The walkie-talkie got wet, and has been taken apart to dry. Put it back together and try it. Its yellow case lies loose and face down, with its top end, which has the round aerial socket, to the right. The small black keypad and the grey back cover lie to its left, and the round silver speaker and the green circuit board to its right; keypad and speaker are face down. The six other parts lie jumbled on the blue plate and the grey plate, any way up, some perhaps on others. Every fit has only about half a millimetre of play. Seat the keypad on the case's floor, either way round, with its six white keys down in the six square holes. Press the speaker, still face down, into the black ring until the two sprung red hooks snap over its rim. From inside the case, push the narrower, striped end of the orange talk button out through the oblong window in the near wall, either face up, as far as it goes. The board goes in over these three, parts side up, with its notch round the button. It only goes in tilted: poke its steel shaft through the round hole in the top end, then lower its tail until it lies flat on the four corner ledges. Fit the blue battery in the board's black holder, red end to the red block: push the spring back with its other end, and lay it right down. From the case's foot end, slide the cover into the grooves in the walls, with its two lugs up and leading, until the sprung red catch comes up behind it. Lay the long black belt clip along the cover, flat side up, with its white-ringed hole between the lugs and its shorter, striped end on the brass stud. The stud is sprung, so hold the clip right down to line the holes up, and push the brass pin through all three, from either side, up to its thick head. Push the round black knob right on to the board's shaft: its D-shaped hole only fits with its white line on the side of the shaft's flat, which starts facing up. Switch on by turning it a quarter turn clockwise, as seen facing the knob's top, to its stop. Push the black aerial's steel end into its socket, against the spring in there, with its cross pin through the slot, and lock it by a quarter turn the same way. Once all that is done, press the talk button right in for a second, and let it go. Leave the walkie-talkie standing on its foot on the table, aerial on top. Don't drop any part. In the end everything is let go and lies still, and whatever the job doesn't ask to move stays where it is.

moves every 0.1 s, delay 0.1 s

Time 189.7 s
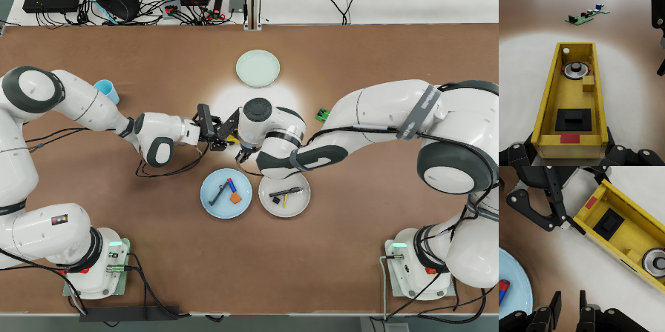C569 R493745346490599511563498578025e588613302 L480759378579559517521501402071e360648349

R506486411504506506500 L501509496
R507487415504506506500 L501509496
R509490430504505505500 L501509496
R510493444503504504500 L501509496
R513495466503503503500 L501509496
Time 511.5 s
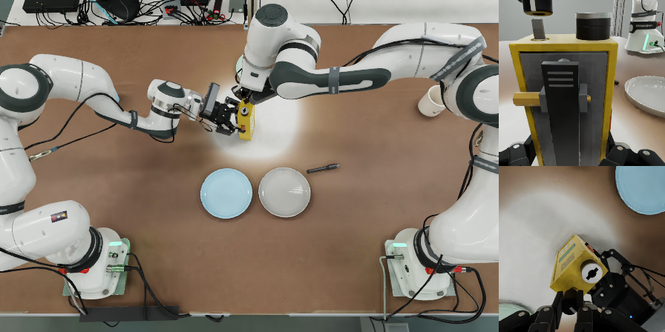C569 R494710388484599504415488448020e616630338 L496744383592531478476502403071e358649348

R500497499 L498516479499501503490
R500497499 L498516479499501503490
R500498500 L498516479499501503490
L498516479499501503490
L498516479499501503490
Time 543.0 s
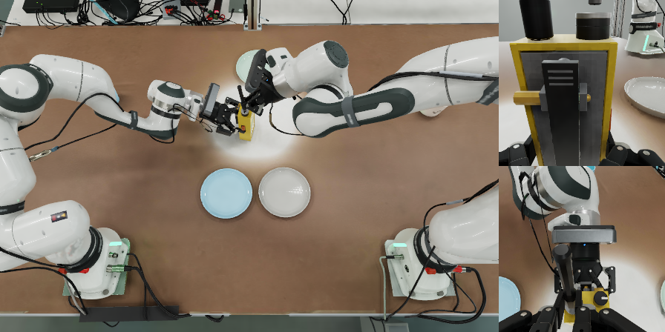C569 R492702378441579516523498597016e620605314 L496744382593531478476501403071e358649348

L498516480499501503490
R501501499499500498490 L498516480499501503490
R501502500499499497490 L498516480499501503490
R501503500500499496490 L498516480499501503490
R500503500500499496490 L498516480499501503490
R500503500501499497490 L498516480499501503490
R501502500 L498516480499501503490
R501502501 L498516480499501503490
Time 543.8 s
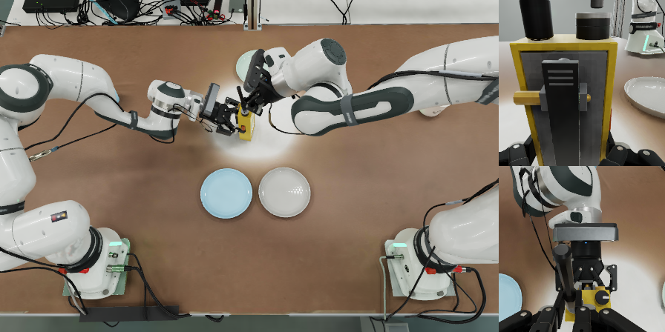C569 R492703377442580514522499597016e620605314 L496744382593531478476501403071e358649348

R501502502 L498516480499501503490
R501503502 L498516480499501503490
R501503501 L498516480499501503490
R500502501 L498516480499501503490
R500502501 L498516480499501503490
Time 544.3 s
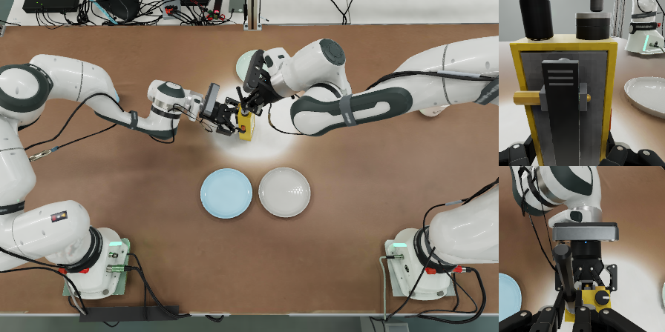C569 R492703378443581515522498597016e619605314 L496744382593531478476501403071e358649348

R500502502 L498516480499501503490
R500502502 L498516480499501503490
R500502502 L498516480499501503490
R499502501 L498516480499501503490
R499502501 L498516480499501503490
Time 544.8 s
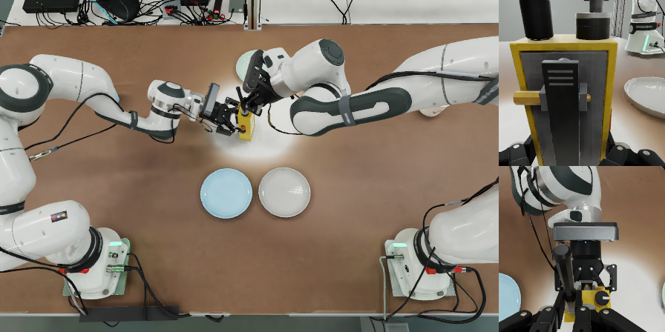C569 R491703378443581515522498597016e619605314 L496744382593531478476501403071e358649348

R498502501 L498516480499501503490
R499502501 L498516480499501503490
R499502501 L498516480499501503490
R499502501 L498516480499501503490
R498502501 L498516480499501503490
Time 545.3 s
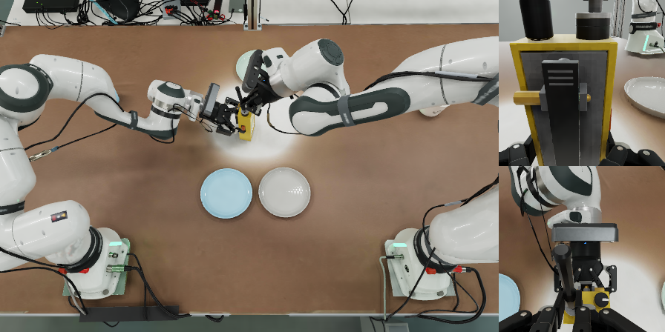C569 R491703378443581515522498597016e618605314 L496744382593531478476501403071e358649348

R499503500501500501490 L498516480499501503490
R500503500501500503490 L498516480499501503490
R501503499501500505490 L498516480499501503490
R502503499501500507490 L498516480499501503490
R503504498501500509490 L498516480499501503490
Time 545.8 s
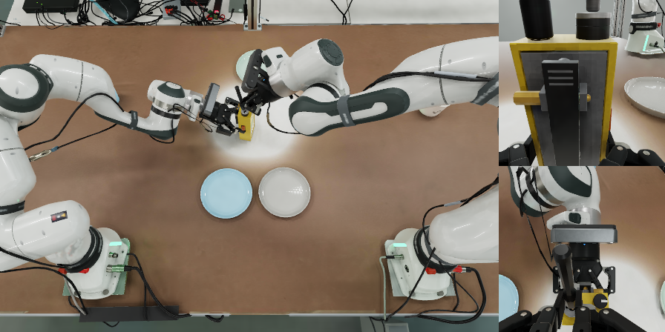C569 R491703379442580516522497597016e619605314 L496744382593531478476501403071e358649348

R504505497502500509490 L498516480499501503490
R504505497502499509490 L498516480499501503490
R504505496501499509490 L498516480499501503490
R505505496501499509490 L498516480499501503490
R505505496501499509490 L498516480499501503490
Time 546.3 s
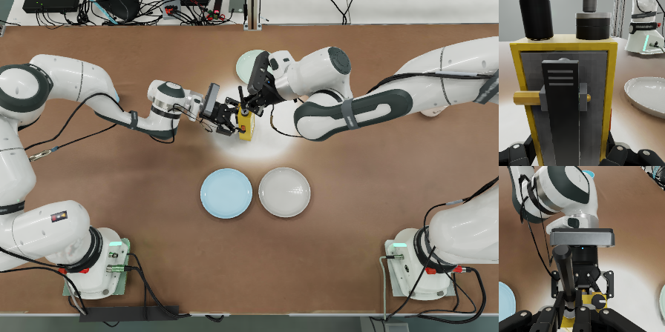C569 R492703379435573518523496597016e622607317 L496744382593531478476501403071e358649348

R504505496500499507490 L498516480499501503490
R503505495500499505490 L498516480499501503490
R503505495500499504490 L498516480499501503490
R503505495500499503490 L498516480499501503490
R503505494 L498516480499501503490
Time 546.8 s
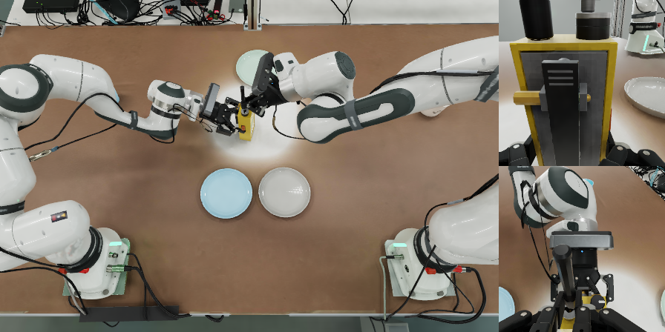C569 R492703379432570519523496597016e624608319 L496744382593531478476501403071e358649348

R503505495 L498516480499501503490
R503505495 L498516480499501503490
R502504496 L498516480499501503490
R502504496 L498516480499501503490
R501504497 L498516480499501503490
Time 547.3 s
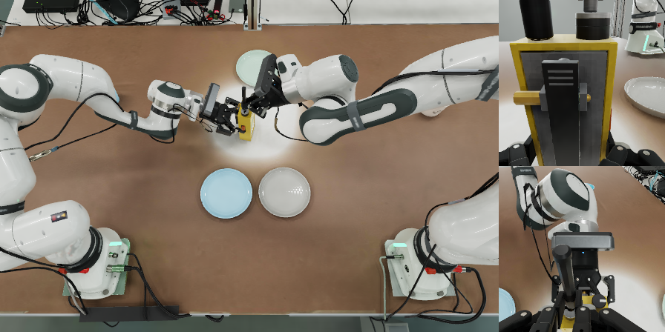C569 R492703379430569519523497597016e625609320 L496744382593531478476501403071e358649348

R501504497 L498516480499501503490
R501504497 L498516480499501503490
R501503497 L498516480499501503490
R501502498 L498516480499501503490
R501501498 L498516480499501503490
R500500498 L498516480499501503490
R500499499 L498516480499501503490
L498516480499501503490
R500498500 L498516480499501503490
R501498500 L498516480499501503490
R501498499 L498516480499501503490
R501498499 L498516480499501503490
R501498499 L498516480499501503490
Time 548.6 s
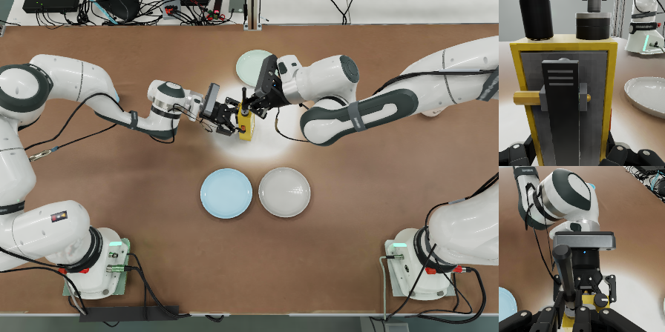C569 R492703378430569518522497597016e626609321 L496744382593531478476501403071e358649348

R501498500 L498516480499501503490
R500497500 L498516480499501503490
R500497500 L498516480499501503490
R500497500 L498516480499501503490
R500497500 L498516480499501503490
R500498500 L498516480499501503490
R500498500 L498516480499501503490
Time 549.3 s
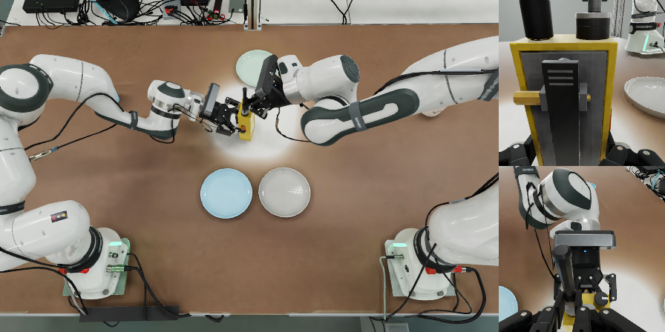C569 R493703378430569518522498597016e626608320 L496744382593531478476502403071e358649349

R500498500 L498516480499501503490
R500498501 L497516480499501503490
R500498501 L497516480499501503490
R500498501 L497516480499501503490
R500498501 L497516480499501504490
R500498501 L497516480499501504490
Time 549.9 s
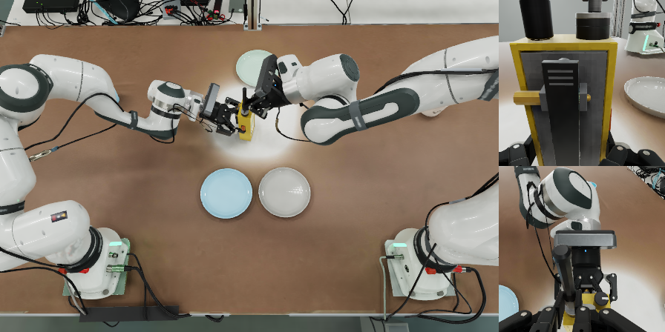C569 R493703378430570517522498598016e626608320 L496744382593531478476502403071e358649349

R500498501 L497516480499501504490
L497516480499501504490
R500498502 L497516480499501504490
R500498502 L497516480499501504490
R500499502 L497516480499501504490
R500499502 L497516480499501504490
R500499502 L497516480499501504490
R499499502 L497516480499501504490
R499499502 L497516480499501504490
L497516480499501504490
L497516480499501504490
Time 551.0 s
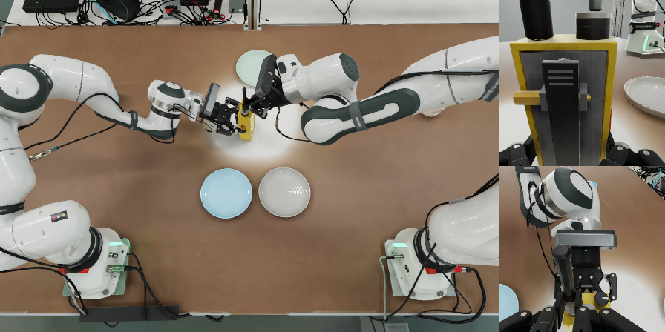C569 R493703377431570518522497598016e626608320 L496744382593531478476502403071e358649349

L497516480499501504490
L497516480499501504490
L497516480499501504490
L497516480499501504490
L497516480499501504490
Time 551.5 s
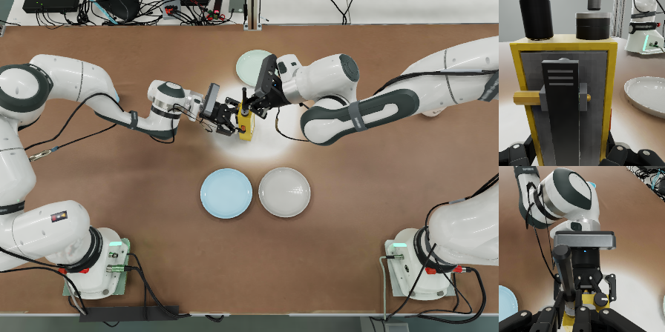C569 R493703378431570518522497597016e626608320 L496744382593531478476502403071e358649349

L497516480499501504490
R500500500 L497516480499501504490
R500501500 L497516480499501504490
L497516480499501504490
L497516480499501504490
R500502500 L497516480499501504490
L497516480499501504490
L497516480499501504490
R500502499 L497516480499501504490
R500502499 L497516480499501504490
R500503499 L497516480499501504490
R500503499 L497516480499501504490
R500503499 L497516480499501504490
R500503499 L497516480499501504490
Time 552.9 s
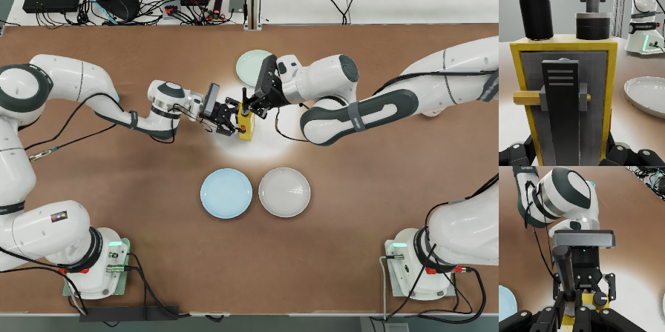C569 R493704378431570518523497597016e625608320 L496744382593531478476502403071e358649349

R500504499 L497516480499501504490
R500504499 L497516480499501504490
R500505499 L497516480499501504490
R500505499 L497516480499501504490
R500505499 L498516480499501504490
R501505499 L498516480499501504490
R501505499 L498516480499501504490
R501505499 L498516480499501504490
R501505499 L498516480499501504490
R501505499 L498516480499501504490
R501505499 L498516480499501504490
R501505499 L498516480499501504490
R501505499 L498516480499501504490
R502505498 L498516480499501504490
R502505498 L498516480499501504490
R503505498 L498516480499501504490
R502503498 L498516480499501504490
R502503498 L497516480499501504490
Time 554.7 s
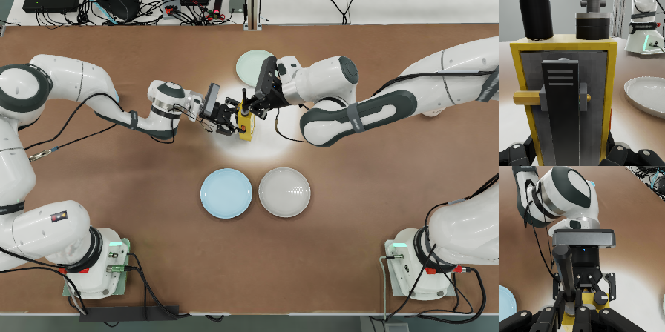C569 R493704378431570519523497597016e625608320 L496744382593531478476502403071e358649349

R502503498 L497516480499501504490
R502504498 L497516480499501504490
R502505499 L497516480499501504490
R502505499 L497516480499501504490
R502505499 L497516480499501504490
R502505499 L497516481499501504490
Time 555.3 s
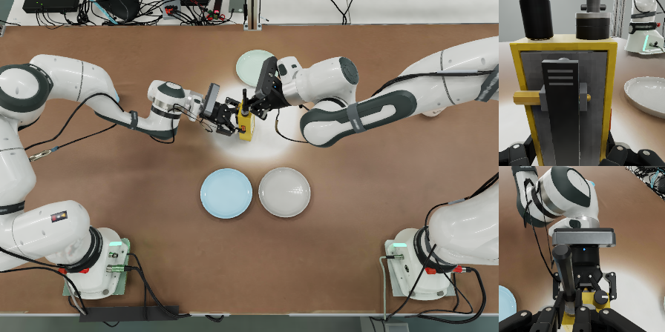C569 R493705378430569518523497597016e625609320 L496744382593531478476502403071e358649349

R501505499 L497516481499501504490
R501505499 L497516481499501504490
R501505499 L497516481499501504490
R501505499 L497516481499501504490
R501505499 L497516481499501504490
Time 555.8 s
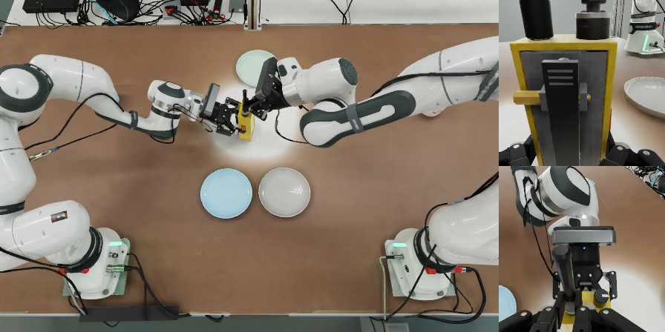C569 R493706378430569518523498597016e625609321 L496744382593531478476502403071e358649349

R501504499 L497516481499501504490
R501503499 L497516481499501504490
R501503499 L497516481499501504490
R501503499 L497516481499501504490
R501503499 L497516481499501504490
R501503499 L497516481499501504490
R501503499 L497516481499501504490
R501503499 L497516481499501504490
R501504499 L497516481499501504490
R502505498 L497516481499501504490
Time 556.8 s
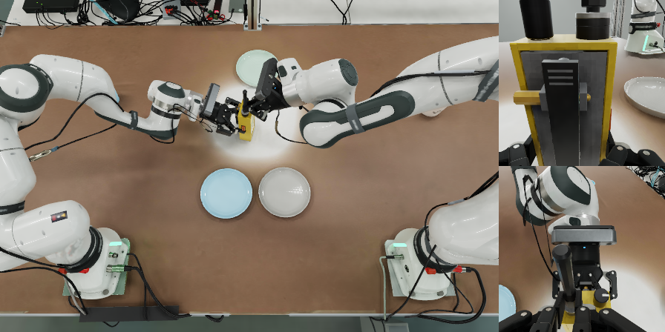C569 R493707378430569518523497597016e625609321 L496744382593531478476502403071e358649349

R502506498 L497516481499501504490
R502507498 L497516481499501504490
R502508498 L497516481499501504490
R502508498 L497516481499501504490
R503508498 L497516481499501504490
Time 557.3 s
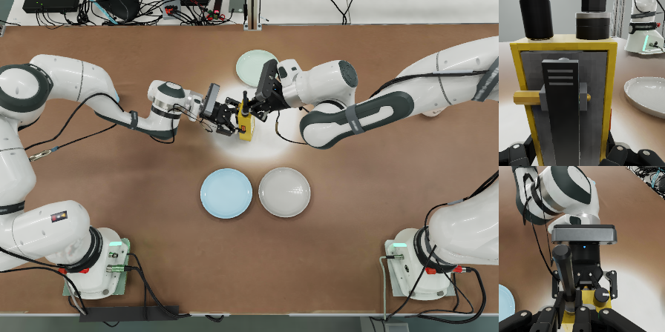C569 R493707378430569519523497597016e625610322 L496744382593531478476502403071e358649349

R503509497 L497516481499501504490
R503510497 L497516481499501504490
R503512497 L497516481499501504490
R503512497 L497516481499501504490
R503512497 L497516481499501504490
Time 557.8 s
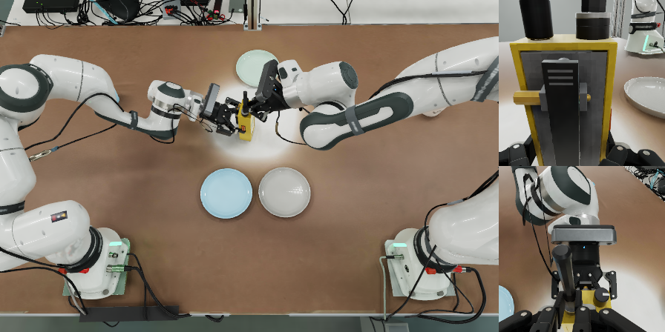C569 R493707378430568519523496597016e624610322 L496744382593531478476502403071e358649349

R503512497 L497516481499501504490
R503512497 L497516481499501504490
R503512497 L497516481499501504490
R504512497 L497516481499501504490
R504512497 L497516481499501504490
R504512497 L497516481499501504490
R503512493 L497516481499501504490
R502512490 L497516481499501504490
R501512489498504498490 L497516481499501504490
R500512488498507498490 L497516481499501504490
R500512488497512498490 L497516481499501504490
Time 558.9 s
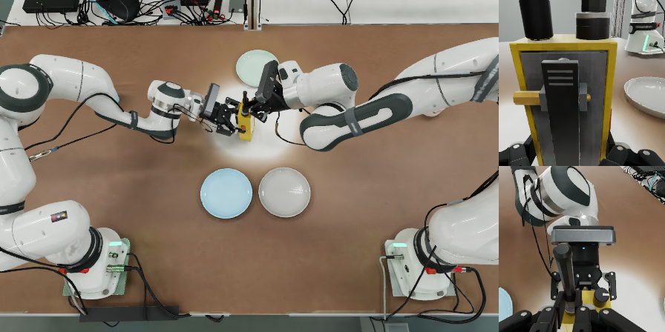C569 R492707378429567522525495597016e622609320 L496744382593530478476502403071e358649348

R502513487496516497490 L498516480499501504490
R503513486495518496490 L499516480499501504490
R505513486495519496490 L499516480499501504490
R506513486494520496490 L500516480499501504490
R505514486494520497490 L500516480499501504490
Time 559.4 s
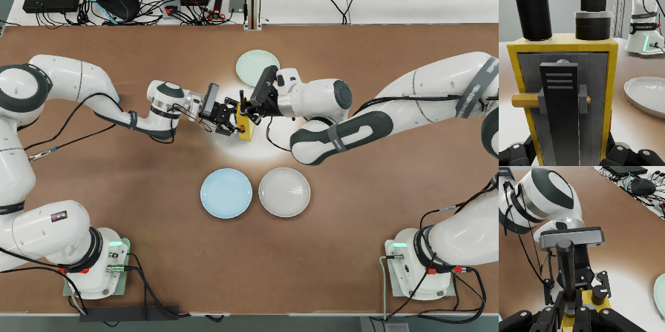C569 R491707378434566536543493590016e610605309 L496744382593530478477501403071e357649348

R505514486493519498490 L500516480499501504490
R505514487493519499490 L500516480499501504490
R503514488493519499490 L499516480499501504490
R501514489494518499490 L498516480499501504490
R498514490495517499490 L497515481498501503490
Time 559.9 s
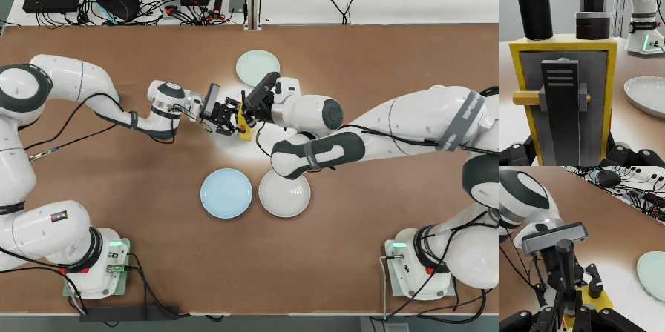C569 R492707377445566550564495577016e596604292 L496744382593531478476502403071e358649348

R496514491495517499490 L497516482498501503490
R495514493495517499490 L496516483499501503490
R493514494495518500490e451531425 L495516484499501503490
R493514494496519500490e449541417 L495516484499501504490
R493514495497520501490e450551414 L495516484499501504490
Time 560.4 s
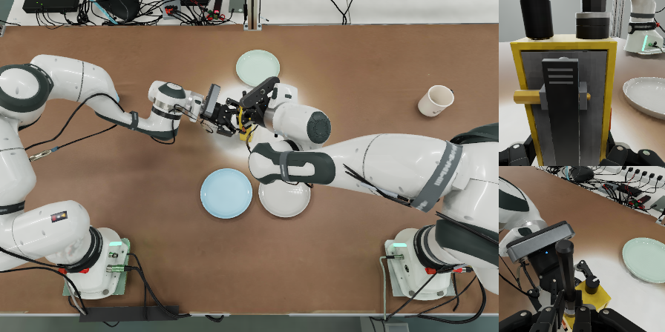C569 R493707377456568558577496564016e584609271 L497743381593531478476502403071e358649349

R492514495498521501490 L495516484499501504490
R491514496499521501490 L495516485499500504490
R491514496499522502490 L494516485499500504490
R491514497499521502490 L495516485499500504490
R491514497498521501490 L495516484499501503490
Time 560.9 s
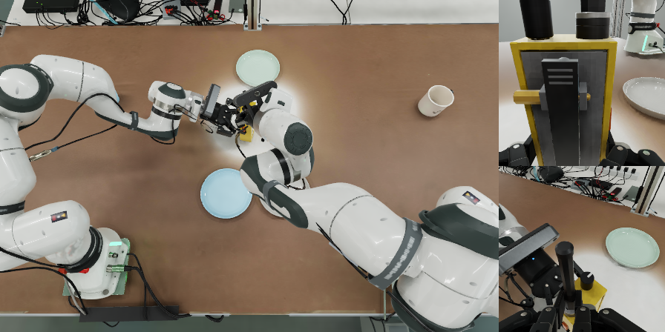C569 R493707377470568567590497544016e572625247 L497744381593531478476501403071e358649349

R492514497498520501490 L495515484499501503490
R493514497497520501490 L496515484499501503490
R492514497498520501490 L496515484499501503490
R492514498498520501490 L496515484499501503490
R492514498498520501490 L496515484499501503490
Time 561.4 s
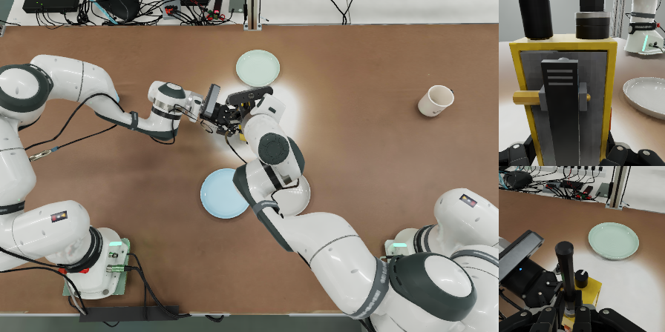C569 R493707377485567572597498522016e566642236 L497744381593531478476501403071e358649349

R492514499498520501490 L496515484499501503490
R492514499498520501490 L496515484499501503490
R494514499498521501490 L496515484499501503490
R495514500498521501490 L496515484499501503490
R495514500498519501490 L496515484499501503490
